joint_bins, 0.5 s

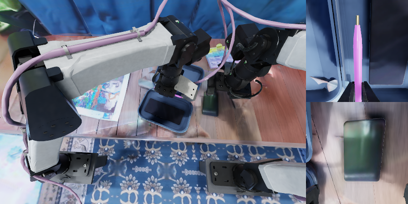R joints 13 93 62 -59 0 19, 270 -250 98, 0 0 -100, -12 -99 0, 81. L joints -53 132 118 -74 0 58, 273 -56 99, 2 -2 -100, -93 36 -2, 6. Camera 59 -21 529, 36 4 -93, 5 -100 -2

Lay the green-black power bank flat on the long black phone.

129 128 129 127 129 128 232 126 139 100 165 128 127 0
